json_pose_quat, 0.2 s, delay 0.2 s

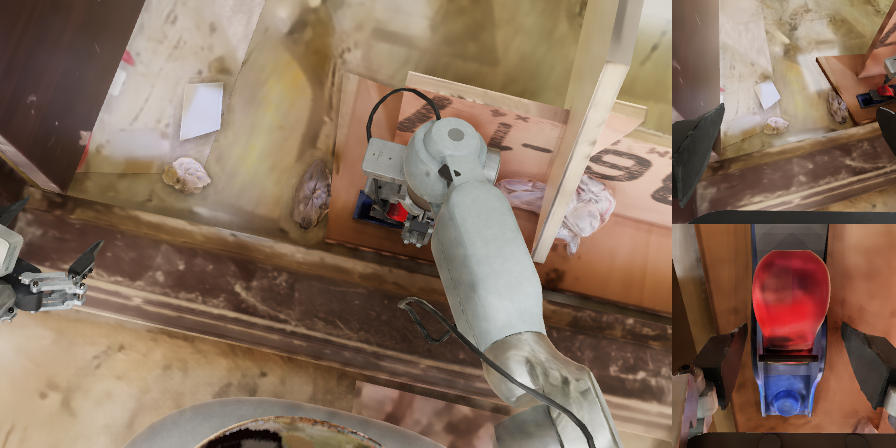R 473 -41 44, 1 4 -100, 100 -5 1, 59. L 292 329 413, 77 -23 -60, -26 -96 4, 92. Camera 123 -5 1477, 21 5 -98, 23 -97 0
{"right": {"position": [0.473, -0.041, 0.044], "rotation": [0.011, -0.724, -0.690, -0.017], "gripper": 0.059}, "left": {"position": [0.292, 0.329, 0.413], "rotation": [0.075, 0.888, -0.111, 0.440], "gripper": 0.092}}

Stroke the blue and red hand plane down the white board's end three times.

{"right": {"position": [0.466, -0.041, 0.051], "rotation": [0.015, -0.724, -0.689, -0.012], "gripper": 0.061}}
